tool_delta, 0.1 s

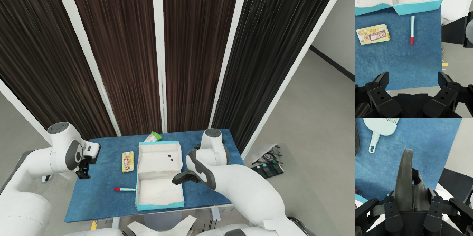R 169 909 437, 1 100 -5, 38 -6 -92, 48. L -422 800 389, 0 100 1, 1 1 -100, 85. Camera 1127, 1 73 68, 100 -1 0

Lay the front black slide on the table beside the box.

R544502498500504499461 L500500500
